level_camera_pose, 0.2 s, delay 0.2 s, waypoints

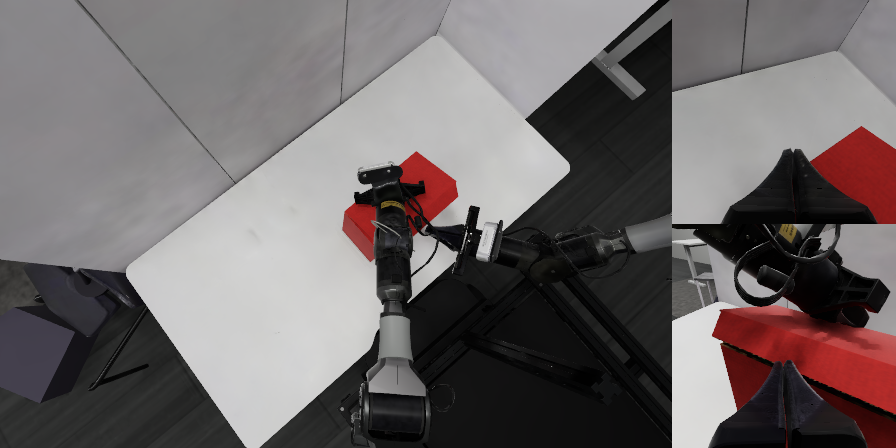R 205 693 123, -93 20 31, 31 0 95, 0. L 119 712 256, 8 59 80, 96 -26 10, 0. Camera 948, 1 98 20, 100 -1 0
R551673281407520531531500595000 L530678314508559580596474510000

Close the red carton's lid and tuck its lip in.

R550676283407520531532499595000 L530680314508560580596475509000
